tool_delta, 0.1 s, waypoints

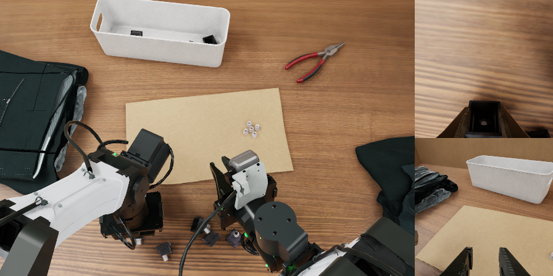R 7 777 307, -50 19 85, 87 9 49, 24. L -143 887 230, -2 100 -5, 99 3 12, 24. Camera 910, -2 91 42, 100 2 0

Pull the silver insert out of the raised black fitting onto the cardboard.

R500500500500500500499 L516511439498504501476
